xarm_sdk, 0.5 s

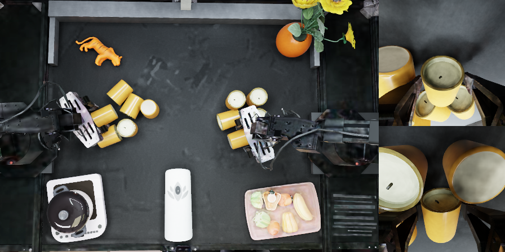R 15 -175 18, -8 13 -99, -94 -34 3, 54. L 73 248 31, 15 -24 -96, 85 52 0, 55. Camera -9 6 856, 7 -3 -100, 0 -100 3
right.set_servo_cartesian([14.5, -174.9, 18.5, 178.3, 8.5, -70.2])
right.set_gripper_position(832)
left.set_servo_cartesian([72.9, 248.3, 31.4, -179.9, 16.3, 121.5])
left.set_gripper_position(850)

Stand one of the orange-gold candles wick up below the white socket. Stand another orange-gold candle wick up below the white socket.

right.set_gripper_position(64)
left.set_servo_cartesian([69.6, 252.0, 30.0, -179.8, 16.2, 121.6])
left.set_gripper_position(123)
